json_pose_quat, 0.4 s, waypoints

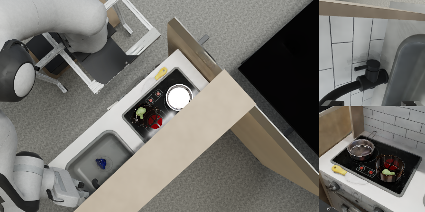R 408 -363 104, 73 45 -52, -52 -13 -84, 49. Camera 418 -10 1217, -4 2 -100, 67 74 -1
{"arm": {"position": [0.408, -0.363, 0.104], "rotation": [0.448, -0.725, 0.483, -0.203], "gripper": 0.049}}

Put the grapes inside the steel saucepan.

{"arm": {"position": [0.383, -0.354, 0.102], "rotation": [0.387, -0.785, 0.449, -0.181]}}
